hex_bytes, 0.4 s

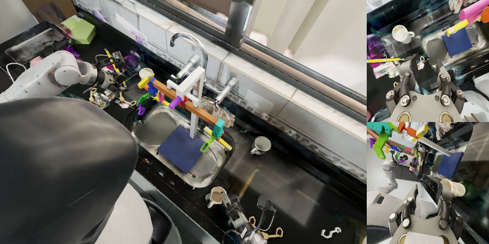R 152 782 97, -38 26 89, 48 87 -5, 50. L -258 728 547, 58 77 28, 44 0 -90, 42. Camera 931, 0 89 45, 100 0 0

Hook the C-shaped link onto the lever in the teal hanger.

8169255FA760610688944800800800800800800A75
